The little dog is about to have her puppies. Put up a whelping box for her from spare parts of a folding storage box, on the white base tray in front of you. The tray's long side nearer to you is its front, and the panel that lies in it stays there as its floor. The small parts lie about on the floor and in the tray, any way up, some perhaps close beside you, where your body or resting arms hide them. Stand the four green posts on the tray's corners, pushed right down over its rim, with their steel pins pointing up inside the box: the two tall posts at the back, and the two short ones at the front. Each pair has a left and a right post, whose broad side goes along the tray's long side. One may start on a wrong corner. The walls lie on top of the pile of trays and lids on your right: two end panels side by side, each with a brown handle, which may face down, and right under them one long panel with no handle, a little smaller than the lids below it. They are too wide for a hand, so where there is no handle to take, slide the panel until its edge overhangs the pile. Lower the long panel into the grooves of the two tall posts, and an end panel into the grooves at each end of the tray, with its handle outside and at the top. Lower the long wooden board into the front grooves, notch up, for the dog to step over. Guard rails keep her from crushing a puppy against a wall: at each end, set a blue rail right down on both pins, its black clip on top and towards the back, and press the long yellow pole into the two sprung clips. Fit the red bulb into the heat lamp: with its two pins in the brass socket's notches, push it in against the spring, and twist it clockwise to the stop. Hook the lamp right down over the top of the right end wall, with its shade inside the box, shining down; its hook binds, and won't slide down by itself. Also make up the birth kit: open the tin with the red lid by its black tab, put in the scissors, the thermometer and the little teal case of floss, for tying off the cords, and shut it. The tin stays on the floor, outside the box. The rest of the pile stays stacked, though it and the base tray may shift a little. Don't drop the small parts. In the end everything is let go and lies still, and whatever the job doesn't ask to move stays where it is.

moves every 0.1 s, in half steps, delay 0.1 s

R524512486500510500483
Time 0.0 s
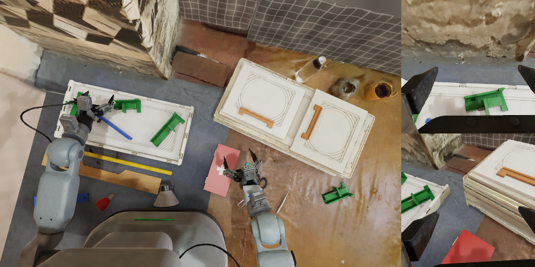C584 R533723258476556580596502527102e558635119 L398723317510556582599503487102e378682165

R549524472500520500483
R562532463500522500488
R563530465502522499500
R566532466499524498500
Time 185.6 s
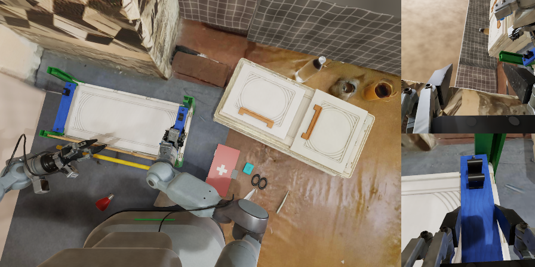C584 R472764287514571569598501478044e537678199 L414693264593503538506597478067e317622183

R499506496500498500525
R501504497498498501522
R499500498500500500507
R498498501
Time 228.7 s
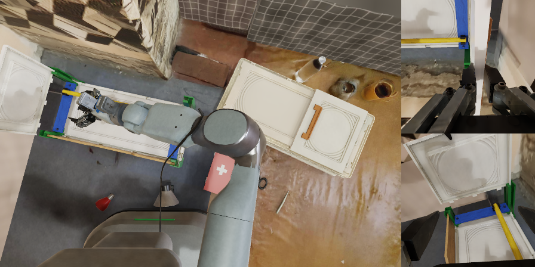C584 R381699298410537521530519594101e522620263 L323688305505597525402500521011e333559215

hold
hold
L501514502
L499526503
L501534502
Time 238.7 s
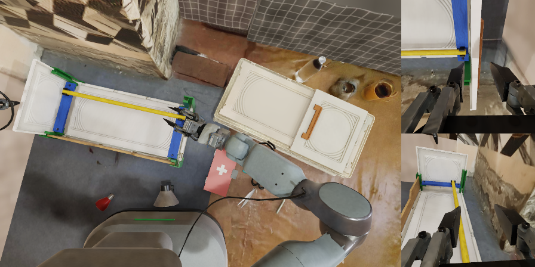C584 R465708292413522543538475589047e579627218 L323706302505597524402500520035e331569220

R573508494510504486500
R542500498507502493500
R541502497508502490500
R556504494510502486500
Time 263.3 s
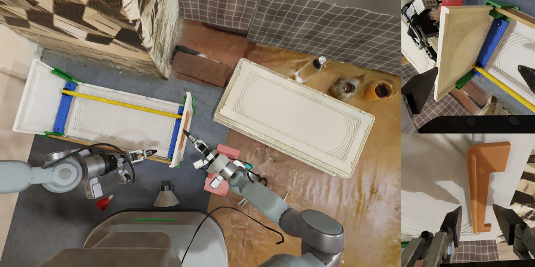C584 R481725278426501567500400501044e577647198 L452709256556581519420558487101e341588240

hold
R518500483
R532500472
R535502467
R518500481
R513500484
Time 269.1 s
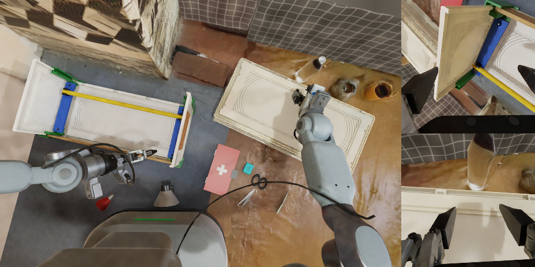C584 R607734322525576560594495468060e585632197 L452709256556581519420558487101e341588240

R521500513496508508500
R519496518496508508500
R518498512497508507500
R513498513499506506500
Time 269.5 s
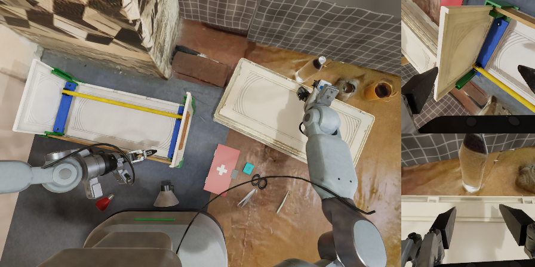C584 R611734324524580555593497463060e583634201 L452709256556581519420558487101e341588240

R511500509496506505500
R512498511497506507500
R513498513499506506500
R510498508
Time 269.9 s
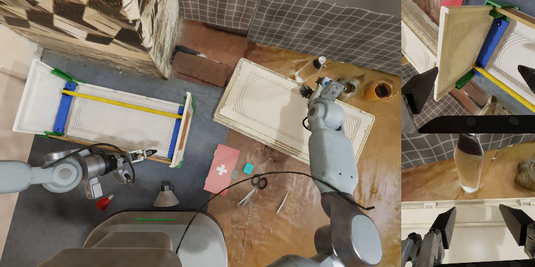C584 R614734325524582553591499460060e582635204 L452709256556581519420558487101e341588240

R499498506e501490509
R496498505e503490508
R501496502
hold
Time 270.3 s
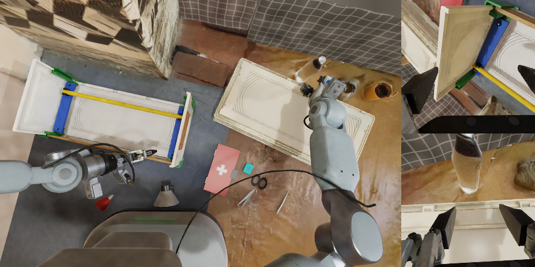C584 R614734326524582552591500459060e582634205 L452709256556581519420558487101e341588240

hold
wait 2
R507520522
R518540541
R519540533
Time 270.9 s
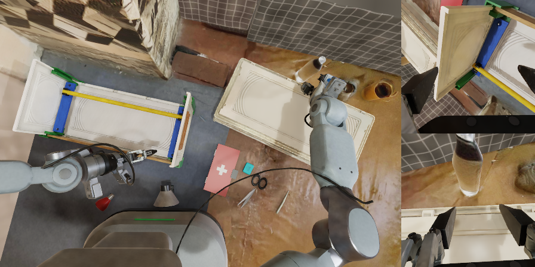C584 R615736329523582553591501459060e580635208 L452709256556581519420558487101e341588240

R522536512
R518536505
R501536494
R496528483
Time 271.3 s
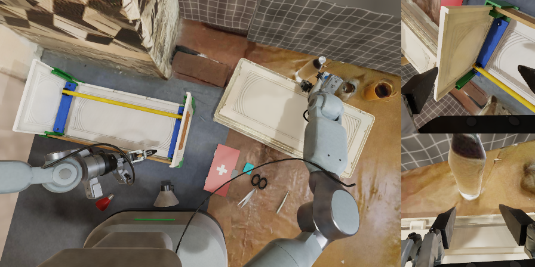C584 R617743333523582553591501459060e575640215 L452709256556581519420558487101e341588240

R490516463
R479506451
R473498453
R465504451e529478454
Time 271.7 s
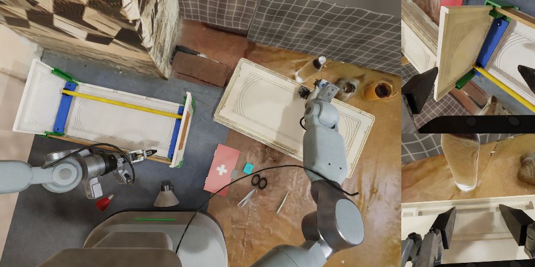C584 R616745325525581552590500457060e578639209 L452709256556581519420558487101e341588240

R466508453e525478462
R471510457
R474510462
R481510475
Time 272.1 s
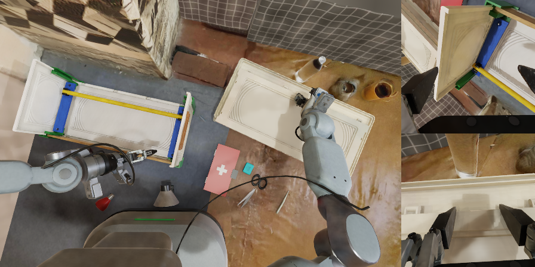C584 R612745318524581553591500458060e582635201 L452709256556581519420558487101e341588240

R484510480
R487508480
R488508479
R488508479
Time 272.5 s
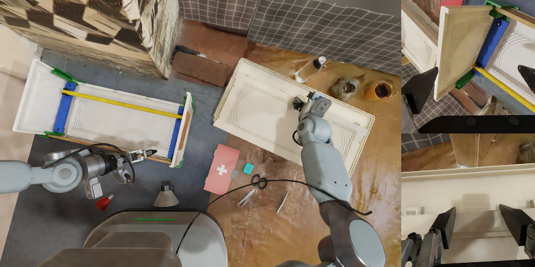C584 R610745314524581553591500458060e584634198 L452709256556581519420558487101e341588240

R488508479
R488508479
R489508481
R493510486
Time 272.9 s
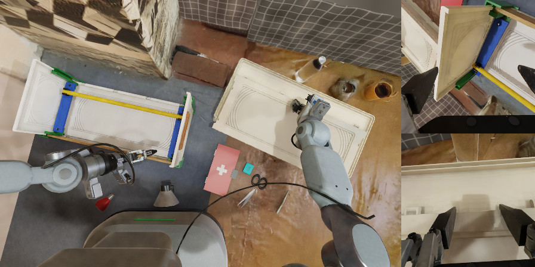C584 R608745312524581553591500458060e585633197 L452709256556581519420558487101e341588240

R495510489
R494508492
R494508492
R496508493
R496508493
R497508492
R497508492
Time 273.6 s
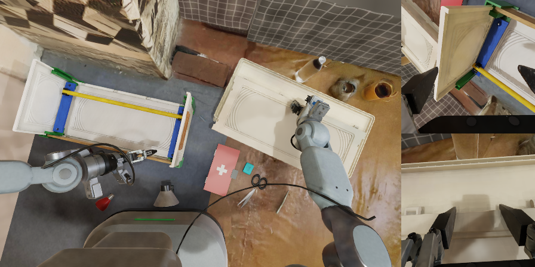C584 R608745311524581553591500458060e585632196 L452709256556581519420558487101e341588240

R497506495
hold
hold
hold
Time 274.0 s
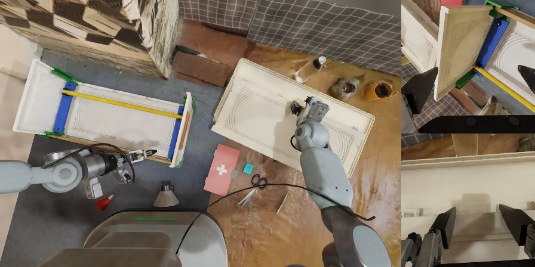C584 R608746310524582553591500458060e585632196 L452709256556581519420558487101e341588240

R502466506
R505428511
R508428516512498485490
R506450520520494472490
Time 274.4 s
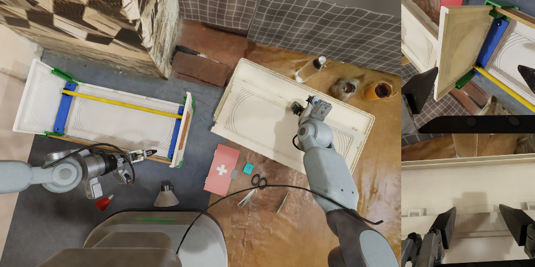C584 R608739310525581552591498458058e587629194 L452709256556581519420558487101e341588240

R483486497517490472493
R488486489518490469500
R488484482519488468500
R483484478518486469500
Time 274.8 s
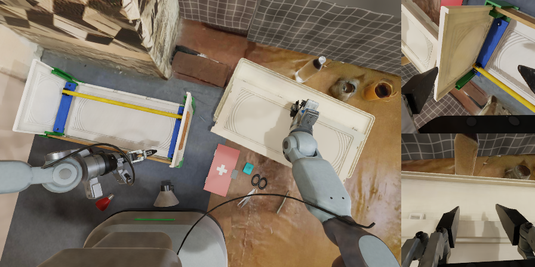C584 R607735309538567564591483463050e588628191 L452709256556581519420558487101e341588240

R484480470518486469500
R483476468518488469500
R483472461518486469500
R479470458519484471500
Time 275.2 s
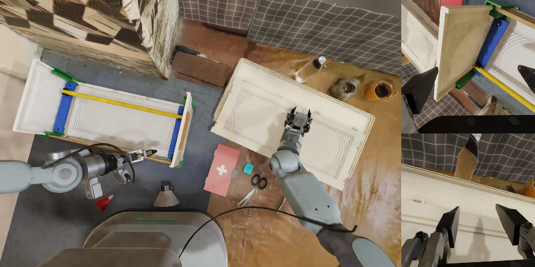C584 R604732302545548575588465469050e588628187 L452709256556581519420558487101e341588240

R481470450517484472500e501504473
R482468447516484470500e500504471
R481468446514484471500
R477472443513482472500
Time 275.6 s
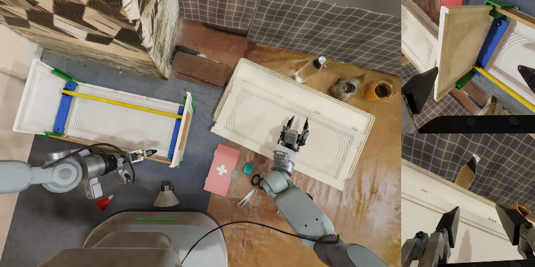C584 R599726291543528586582448475050e588629182 L452709256556581519420558487101e341588240

R476480439510482472500
R479484437509482470500
R492492462505488482500
R489498462503488483500
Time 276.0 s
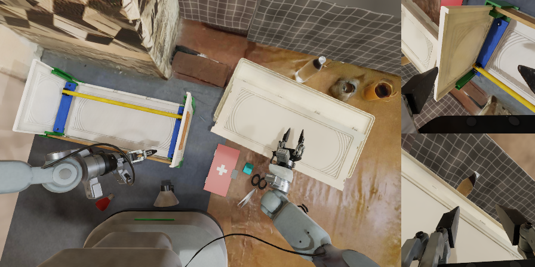C584 R593723279536515592573434482050e588629179 L452709256556581519420558487101e341588240

R481490453506484477500
R485504452502488482500
R486508457502488482500e492514470
R478504452503484479500e490518463
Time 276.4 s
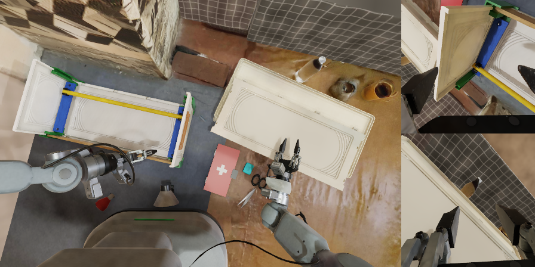C584 R588723270527509596565425488050e587631177 L452709256556581519420558487101e341588240

R485508450502488482500
R487506451504488481500
R480510448504486478500
R481516446502488477500e483522461
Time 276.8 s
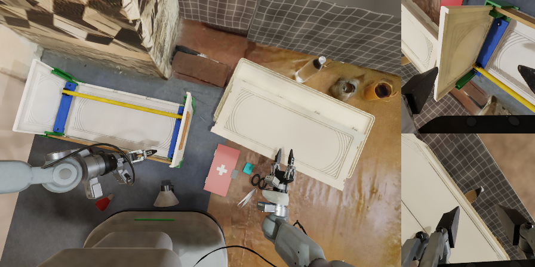C584 R582725258518503598555417493050e585635171 L452709256556581519420558487101e341588240

R483516446503486476500e481526453
R489514445506486472500
R499510460504490478500
R504516466503490476500
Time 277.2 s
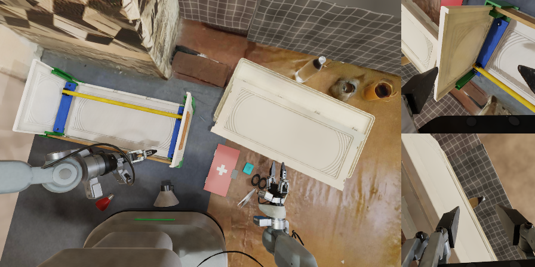C584 R577729246507500600540409497050e581640163 L452709256556581519420558487101e341588240

R506522462506486469500e467536450
R529534468503486464500e456546452
R553536482502490463500
R547520495503496476500
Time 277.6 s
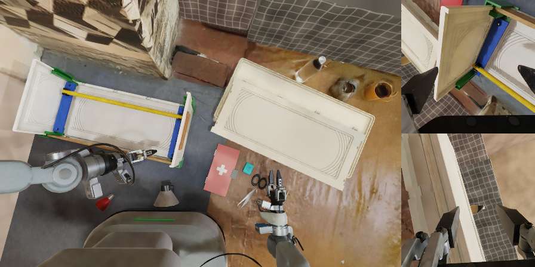C584 R576736239495498600521402499050e575647156 L452709256556581519420558487101e341588240

R538516506502498484500e476528492
R534516511501498487500
R538514510499500488500
R529512512501498490500
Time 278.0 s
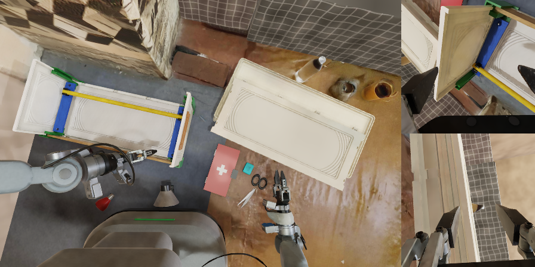C584 R582740238492499600509400499050e570653155 L452709256556581519420558487101e341588240

R523510509500498493500
R523506509500502493500
R521504510500500493500e486514497
R518506509501498494500e482518498
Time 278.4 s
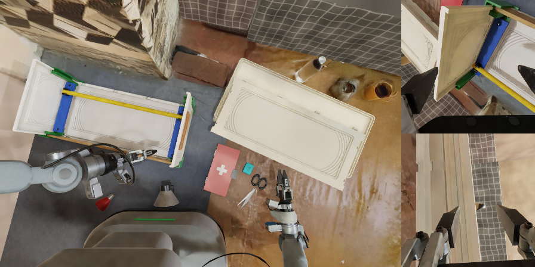C584 R585743239490500600504400501050e567657157 L452709256556581519420558487101e341588240

R528504506501502494500
R524500508501502494500
R514496507
R507496507
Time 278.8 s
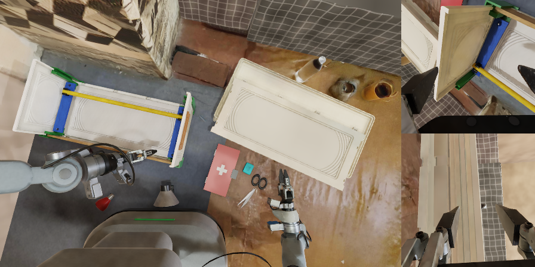C584 R587745239490501599501400501050e565659157 L452709256556581519420558487101e341588240

R507494507
R508494509
R507494507
R506496506
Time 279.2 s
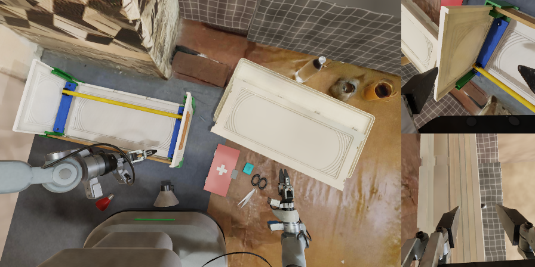C584 R587745239490500600501400501050e564660157 L452709256556581519420558487101e341588240

R504498502
hold
hold
hold
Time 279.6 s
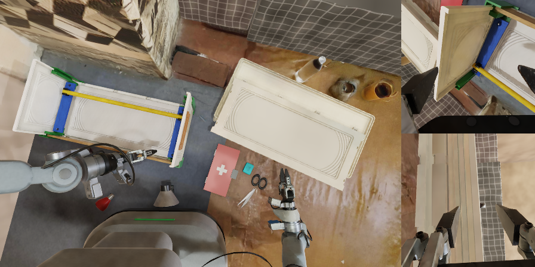C584 R588745240490500600501400500050e565660158 L452709256556581519420558487101e341588240

hold
R497498521
R495498539
R495494547
R498496537
R498498523
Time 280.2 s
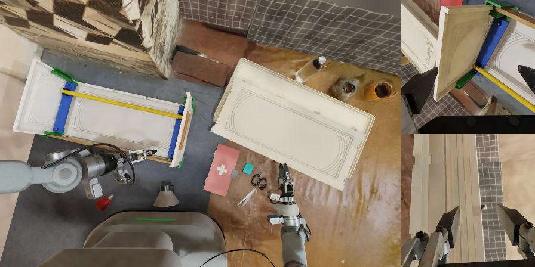C584 R587745246490500600501400500050e565660159 L452709256556581519420558487101e341588240

R499498520e496502493
R499498517e494504492
R501498516
R497500514
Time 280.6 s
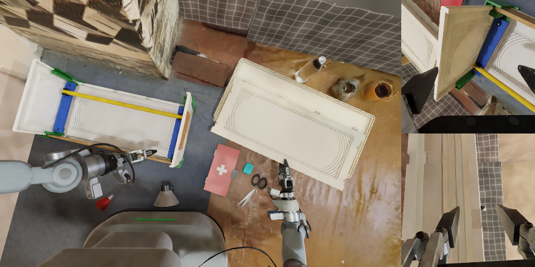C584 R587744250490500600500400500050e565660159 L452709256556581519420558487101e341588240

R496500515
R497500517
R499500513
R498500508500500500460
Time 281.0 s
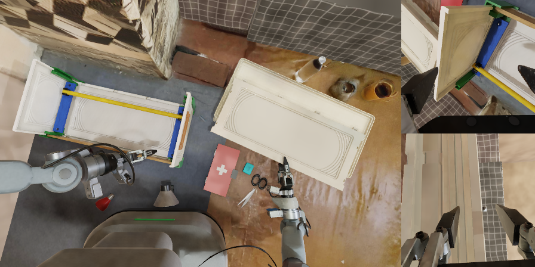C584 R587744253490500600501400500050e564661160 L452709256556581519420558487101e341588240

R499500503500500500460e494502492
R499500503500500500461e494502492
R502500499500502500480
R502498499500500500492
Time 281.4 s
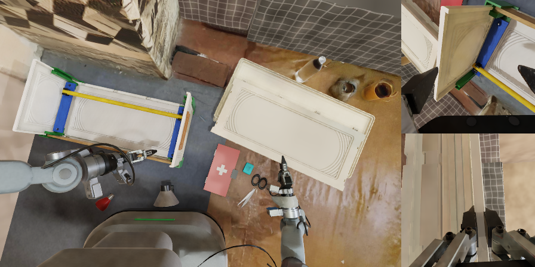C584 R586745253490500600501400500009e564661159 L452709256556581519420558487101e341588240

R499496503500500500492
R501496502500500500492
hold
hold
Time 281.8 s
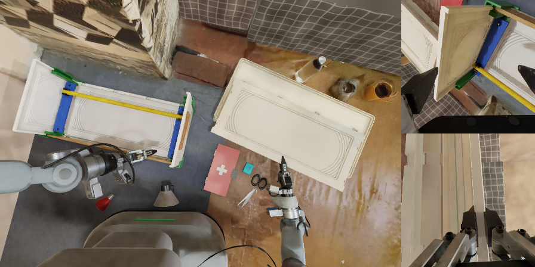C584 R586745253490501600501400501009e564661159 L452709256556581519420558487101e341588240

hold
hold
hold
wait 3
R498462501 L501458512511510495460
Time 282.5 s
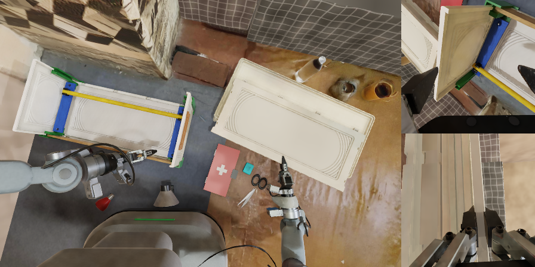C584 R587744253490501600501400501009e565659158 L452709256556581519420558487101e340587239

R497424499 L501414523523520492460
R468410507493498507492 L501396531528522491460
R433424516483498514492 L502396528528522491473
R410418520481492515492 L500400529528522491485e455472429
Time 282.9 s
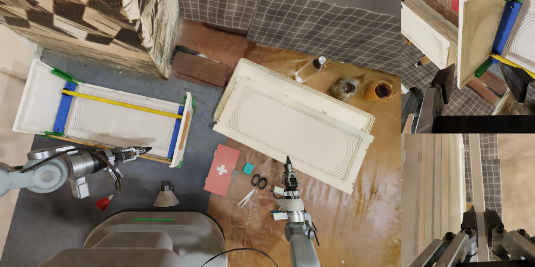C584 R586732254492506599502400507009e575643151 L452693260563574523423563507056e335580231

R406410522481488515492e559368502 L500402529526522492493e458482430
R416402525483484514492e558362533 L502404532524524493500
R425398524484482516492 L503406534527524494500
R439406531483484518492 L500410539527524497500
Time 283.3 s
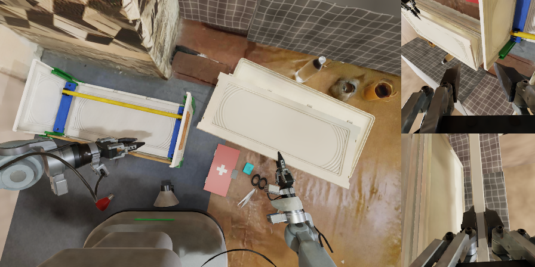C584 R572714258484519597510403521009e587616153 L453673265571567524430563533045e328575219

R452446522490488514492 L499448524515514497500
R447452526488486518492 L498448530516514499500e488502479
R450436533482486524492 L499434527519522499500
R445402558483484528492e469480371 L500416543525524498500
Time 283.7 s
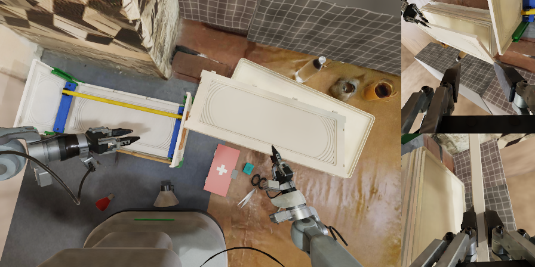C584 R562703263472528592520408534009e592598165 L453660269575563521437559551045e326573213

R437388561490482521492e469494400 L497424543524526501500
R432400553490480514492 L497428543524526503500
R422408542488476508492 L497432543523526506500
R418412536489474505492e492510477 L499436542523526506500
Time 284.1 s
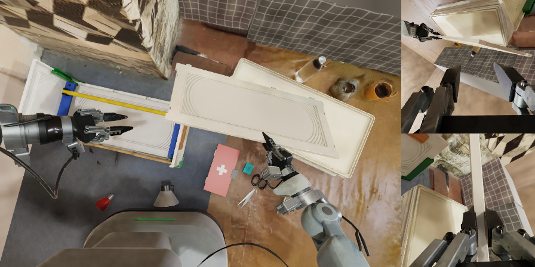C584 R548686273455534583526417548009e588596148 L454645276578560515449548572045e326569212

R430428528488476501492e496520486 L498448537519522507500
R441438527492480498492 L498460533514518507500
R445446525492482496492 L498464530514516507500
R462466516495488496492 L497476521509510503500
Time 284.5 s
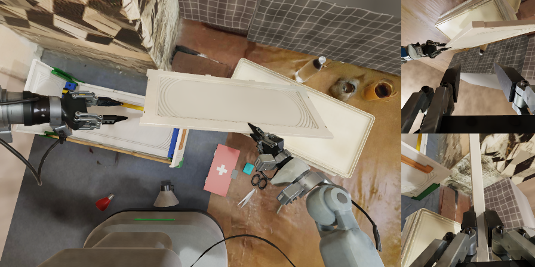C584 R534673279443542571518422560009e588597147 L454636281577563510460536585045e330563215

R462468518493488497492 L499478520509510503500
R455472523487486494492e513514537 L498478523511514509500e528464513
R441458530488484493492e516516552 L499470527514516510500e536454514
R462468523493490497492 L498480523509508506500
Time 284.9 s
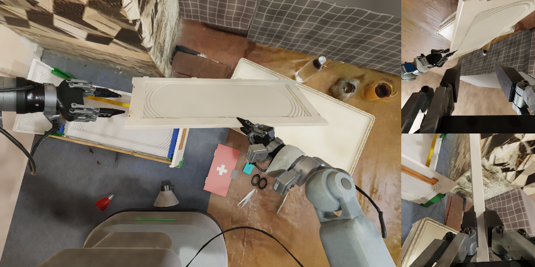C584 R525668282438550561509427568009e590598154 L454631285575566506468528591045e334559218

R463474524492492496492 L496486522507508507500
R455480530484492494492 L497484521509514511500
R442468539485490496492 L500476529514514510500
R467476527493494497492 L500482522509508506500
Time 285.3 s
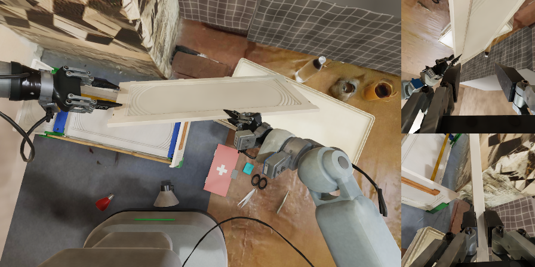C584 R514663287435557551501434575009e592599166 L453628288571570504475519595045e340553220

R471482529491498497492 L499486520507508507500e532468508
R460484534485498496492 L498488523511512512500e541462511
R441474542485496496492 L496486529513514516500
R470482530491498497492 L497490521508508509500
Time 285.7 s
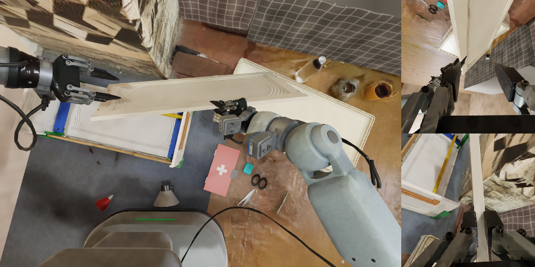C584 R504660293435563543497442582009e594598180 L453626292566575503482511598045e346547222

R468484528491500497492 L500492522508506509500
R457486533484502494492 L498494523511510512500
R441478537484500494492 L502492528513512516500
R467482529491502497492 L500492522507508510500
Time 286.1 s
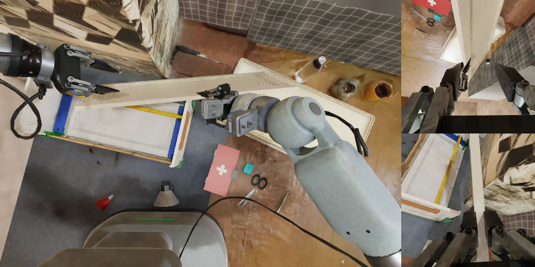C584 R495658298437570535495452587009e592595196 L453625296559580504489504599045e352544225

R468486528489504495492 L501496519507506510500
R456488532483506492492 L498502526510508515500
R440478536484504494492 L501504526512510518500
R466484528492504496492 L499498520508504512500
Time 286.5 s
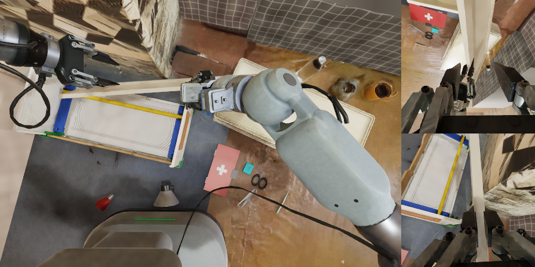C584 R484655302441576528495462592009e587591212 L453626300551586505495497600045e358541227

R467484527491506494492e469470554 L499502520508504512500
R454482528483510492492e454460572 L498510526510506515500
R443478531484508491492 L501512523509506518500
R469486526490506492492 L498508518506504513500
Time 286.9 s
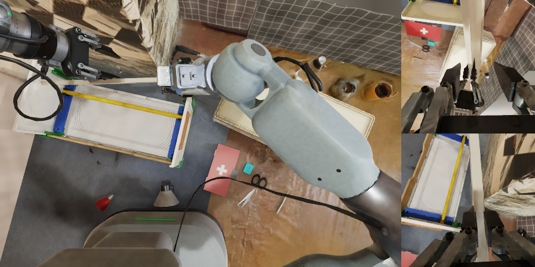C584 R474652307446581523497471596009e579586226 L453627305542590509500490599045e365538229

R476484521492508496492 L498508516507502510500
R476480521493510497492 L497510517507500510500
R475478519494508499492e469462526 L499510513504502509500
R483480518496508498492e472456519 L499506513504502507500
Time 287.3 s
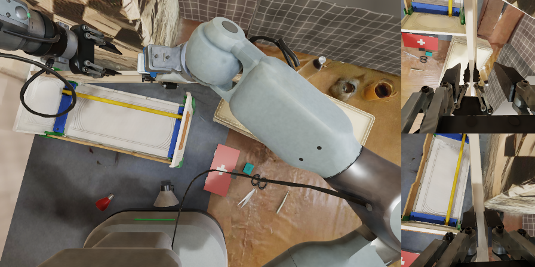C584 R467650309449584519501478598009e572581234 L453629307535593512503486599045e370536231

R492488517497506495492 L498506511504500507500
R494492513496506498492 L498506508503500505500
R493492512 L499504506503502505500
R494490513497504499492e480464506 L498504508
